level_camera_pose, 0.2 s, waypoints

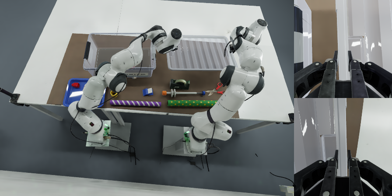R 748 1014 872, -1 99 16, 100 1 0, 20. L 185 988 853, -1 91 41, 100 1 -1, 21. Camera 1171, 1 92 39, 100 -1 0
R687753468499599516600501500020 L546747463499591541600501499021

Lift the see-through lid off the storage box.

R689770470500598520600500500000 L548770468499592540600501501000
